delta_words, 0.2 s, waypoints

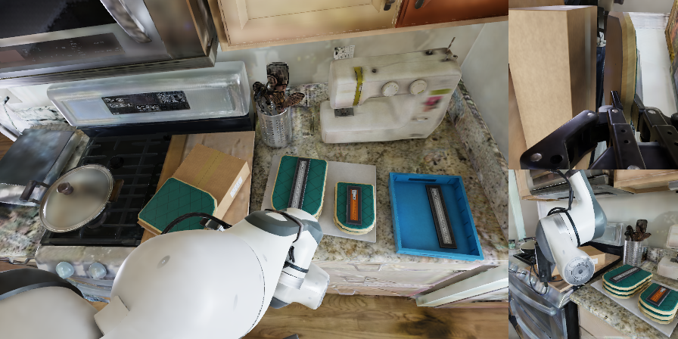R -234 667 270, -83 15 53, -13 -99 9, 15. Camera 847, -13 83 54, 99 15 0

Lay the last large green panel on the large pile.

R right 58 up 14 away 8 tipaway 2 cw 13 tipleft 3 close 15
